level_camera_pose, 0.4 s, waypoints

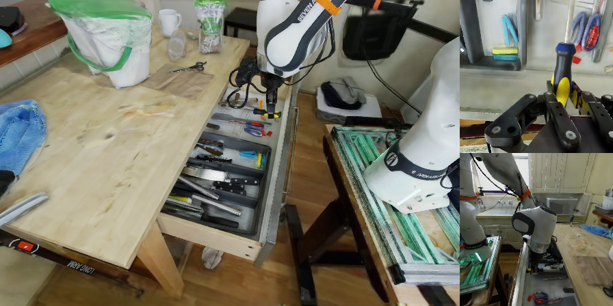R 175 484 616, 17 98 -5, 19 1 98, 28. Camera 448, 5 75 66, 100 -6 0
R544621404517598495519501598028

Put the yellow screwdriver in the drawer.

R543629406517598497518500598000
